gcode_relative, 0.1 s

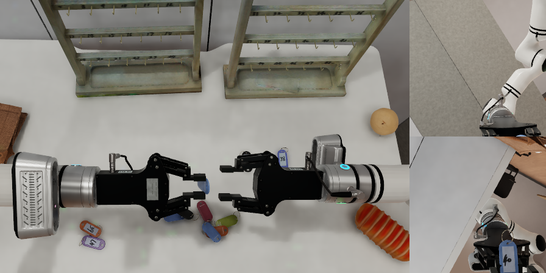R 287 -57 329, -2 99 12, -87 4 -49, 36. L 281 -13 338, 0 -100 0, -87 0 -50, 21. Camera 151 3 866, 36 -5 -93, -2 -100 4

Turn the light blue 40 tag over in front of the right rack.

T1 G91 G1 X2.5 Y3.6 Z-2.8 A0.6 B-0.3 C-0.1 S36.2
T2 G91 G1 X0.0 Y0.0 Z0.0 A0.0 B0.0 C0.0 S15.6
